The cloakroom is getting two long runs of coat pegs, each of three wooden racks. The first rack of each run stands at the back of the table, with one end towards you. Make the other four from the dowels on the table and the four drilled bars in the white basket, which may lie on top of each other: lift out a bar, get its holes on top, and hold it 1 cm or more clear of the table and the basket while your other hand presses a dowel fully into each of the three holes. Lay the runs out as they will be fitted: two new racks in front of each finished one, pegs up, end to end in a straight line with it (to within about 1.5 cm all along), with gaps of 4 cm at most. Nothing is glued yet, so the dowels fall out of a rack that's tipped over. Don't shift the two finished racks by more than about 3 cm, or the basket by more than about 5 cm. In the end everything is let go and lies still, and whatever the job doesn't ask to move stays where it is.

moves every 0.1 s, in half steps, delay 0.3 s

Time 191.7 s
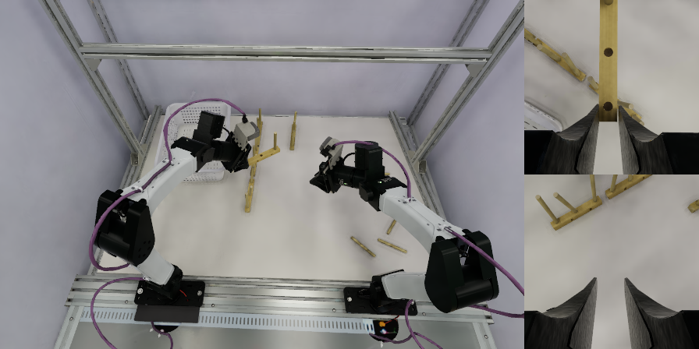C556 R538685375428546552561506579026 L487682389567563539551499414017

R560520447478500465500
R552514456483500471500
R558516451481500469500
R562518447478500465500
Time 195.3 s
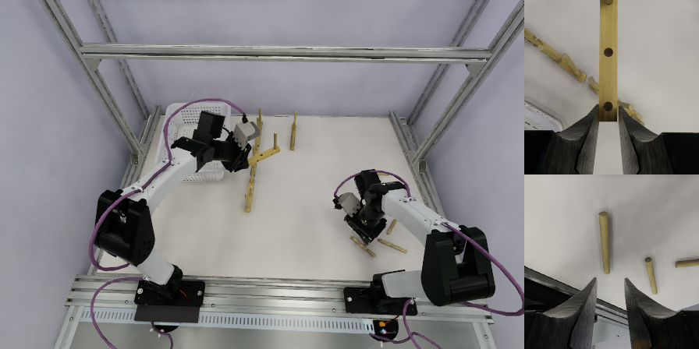C556 R581716336499600502571499570026 L487681390567562540551499414017

hold
hold
hold
hold
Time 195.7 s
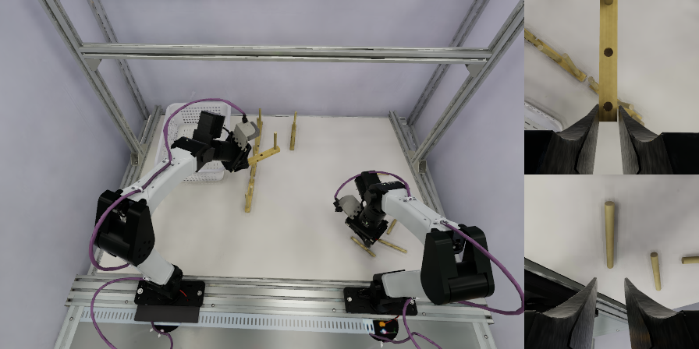C556 R582716334500600498571501571026 L487681390567562540551499414017

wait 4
R498514502
R498528502
R498538504
R500540508
R499534514
R499528516508502502500
R497524516508500502500
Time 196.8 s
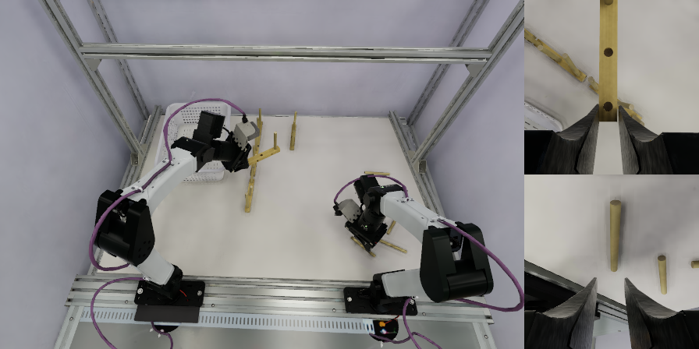C556 R582720332500600495571503571026 L487681390567562540551500414017

R499522514506500502500
R499522512
R499522512
R499518512
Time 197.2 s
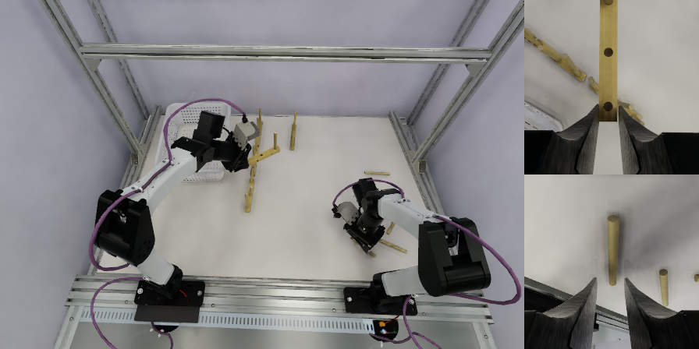C556 R582724332500600497571502571026 L487681390567562540551500414017

R499512512
R499506512
R500504510
R500502508
